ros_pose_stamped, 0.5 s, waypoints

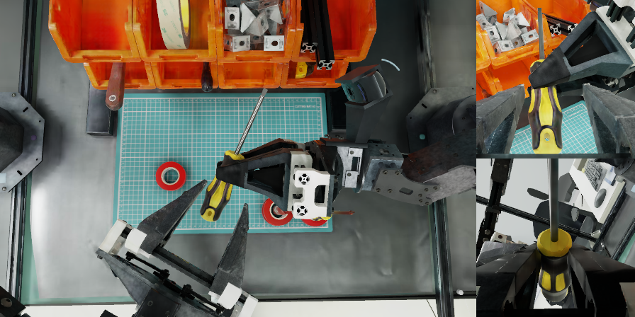R -100 -6 320, 7 100 -3, 39 -6 -92, 19. L -140 8 337, 85 -49 -17, -50 -86 -2, 45. Camera -146 -6 678, 16 -2 -99, -2 -100 2
right_pose: {position: {x: -0.1004, y: -0.0056, z: 0.3202}, orientation: {x: -0.708, y: -0.118, z: -0.163, w: 0.677}}
right_gripper: {position: 0.0187}
left_pose: {position: {x: -0.1403, y: 0.0084, z: 0.3369}, orientation: {x: 0.735, y: -0.205, z: 0.626, w: 0.161}}
left_gripper: {position: 0.0455}

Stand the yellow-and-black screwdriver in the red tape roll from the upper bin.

right_pose: {position: {x: -0.0829, y: 0.0648, z: 0.2029}, orientation: {x: -0.655, y: -0.422, z: -0.322, w: 0.537}}
right_gripper: {position: 0.0000}
left_pose: {position: {x: -0.1405, y: 0.1156, z: 0.3732}, orientation: {x: 0.753, y: -0.322, z: 0.536, w: 0.203}}
left_gripper: {position: 0.0466}
